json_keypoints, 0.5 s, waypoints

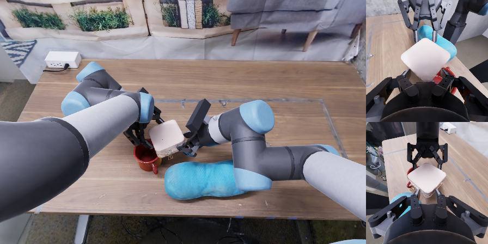R 488 43 142, 25 57 -79, 91 -41 0, 42. L 529 134 106, -31 -65 -69, -91 42 1, 85. Camera 91 47 795, 58 0 -81, 1 -100 0
{"right": {"points": [457.8, -25.1, 236.1, 459.6, 55.6, 142.0, 516.3, 30.0, 141.8]}, "left": {"points": [565.8, 212.5, 188.9, 480.9, 156.2, 106.6, 576.3, 112.4, 105.1]}}

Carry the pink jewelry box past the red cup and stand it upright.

{"right": {"points": [443.5, 11.8, 237.1, 447.4, 91.5, 142.3, 503.3, 64.7, 142.3]}, "left": {"points": [557.4, 245.8, 196.1, 472.0, 191.1, 113.2, 566.5, 145.4, 112.5]}}
